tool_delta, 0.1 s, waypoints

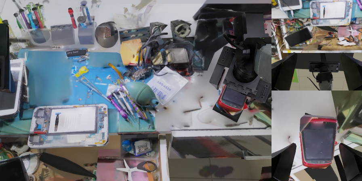R 249 647 413, 21 90 39, 89 -1 -46, 87. L -274 397 273, -1 88 47, 100 1 0, 87. Camera 721, -3 84 54, 100 3 0

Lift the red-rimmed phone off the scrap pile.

R501501502500500501500
